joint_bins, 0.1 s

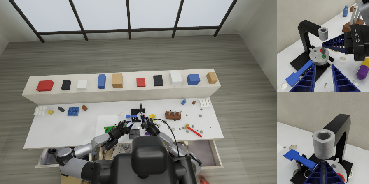R joints -11 -31 44 -107 33 21 -31, 435 -29 125, 84 50 -24, 51 -86 1, 5. L joints -25 72 -58 -129 -21 19 16, 361 65 187, 61 -70 -38, -76 -65 0, 30. Camera 31 19 1317, 49 -2 -87, -5 -100 0

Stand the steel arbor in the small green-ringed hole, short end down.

128 128 127 129 128 126 128 0 128 128 128 128 128 128 128 74
